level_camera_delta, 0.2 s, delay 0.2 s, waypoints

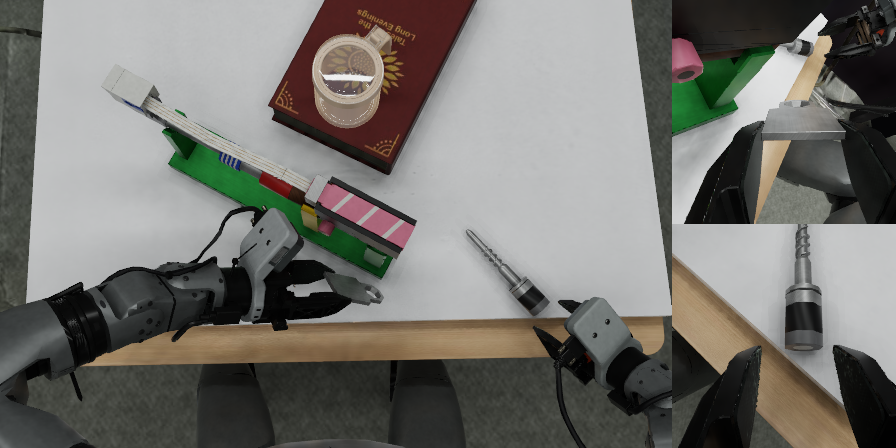R 258 907 53, -50 69 53, 72 -1 69, 41. L -3 813 82, 87 48 9, 39 -58 -72, 42. Camera 952, 0 98 18, 100 0 0

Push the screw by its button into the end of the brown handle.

R510502501498502498501 L499501500501501499458
